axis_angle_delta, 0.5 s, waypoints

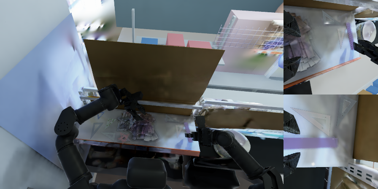R 452 -321 39, 49 7 -87, 13 -99 0, 42. L 486 30 158, -11 -63 -77, -99 17 0, 46. Camera -62 17 1029, 65 4 -76, 10 -100 3

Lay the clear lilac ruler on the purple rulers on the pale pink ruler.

right position: -2.9 -0.5 5.6; rotation: 0.00 -0.95 -0.32 0.8; gripper: 4.2
left position: 0.0 0.0 0.0; gripper: 4.6
